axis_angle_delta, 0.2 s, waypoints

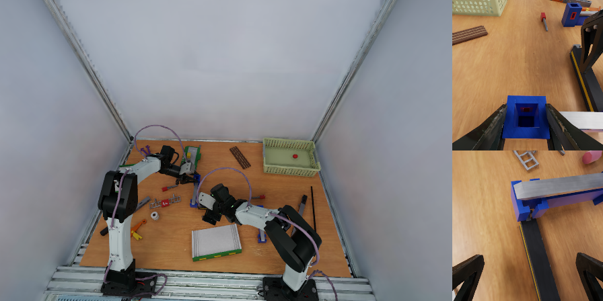R 295 33 51, 31 59 -75, 95 -27 18, 92. L 430 100 83, -1 -86 -52, -100 1 -1, 36. Camera -51 -64 895, 63 2 -77, 3 -100 0

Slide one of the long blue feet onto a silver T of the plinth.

right position: 0.0 0.0 0.0; rotation: -0.02 -0.42 -0.91 0.1; gripper: 9.2
left position: 0.0 0.3 -0.2; rotation: -0.02 0.38 0.93 0.5; gripper: 0.0
